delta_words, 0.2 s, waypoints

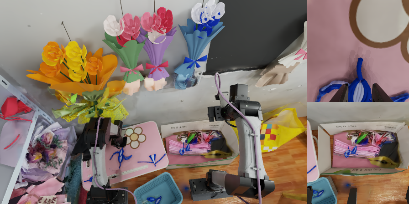R 299 684 396, -4 90 44, 100 0 8, 90. L -263 1118 399, 0 100 -1, 100 0 -5, 23. Camera 1455, -2 82 57, 100 3 0

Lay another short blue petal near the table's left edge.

R right 0 L right 2 down 24 away 2 tipaway 1 open 1
